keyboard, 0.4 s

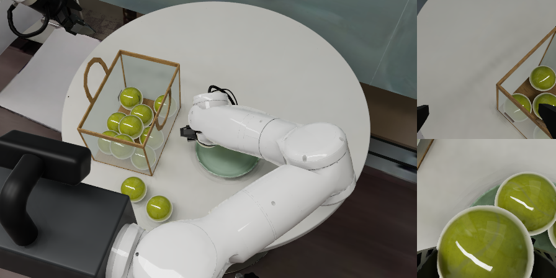R 7 1083 704, -3 91 41, 100 -1 8, 63. L -307 858 900, 51 81 29, 48 0 -88, 87. Camera 1165, 1 84 54, 100 -1 0

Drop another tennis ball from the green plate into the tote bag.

R> a3 r27 w1 i1 q4 j1 x41
